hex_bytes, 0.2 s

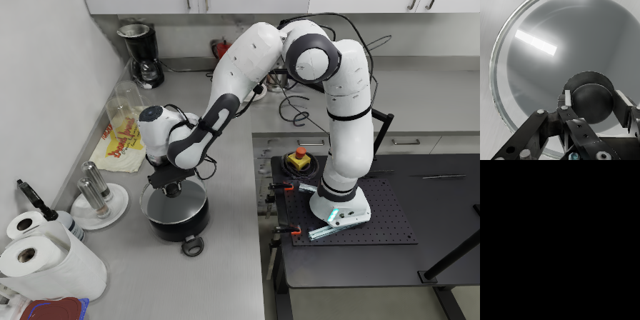R -246 812 617, 0 100 0, -91 0 -42, 46. Camera 1000, 0 73 68, 100 0 0

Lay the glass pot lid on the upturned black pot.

8027FC804800800800EE0
